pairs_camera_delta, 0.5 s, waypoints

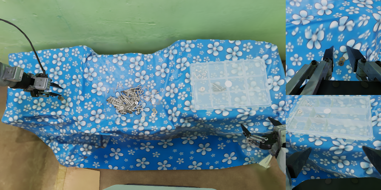R 402 93 742, -15 -55 82, 97 -24 2, 101. L -343 -13 855, 49 23 84, -10 97 -20, 26. Camera 873, -9 -31 -95

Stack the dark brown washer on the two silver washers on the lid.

L: position x=-56 y=+20 z=+70 rotation rx=+0.2 ry=+1.2 rz=+4.4 grip=+1
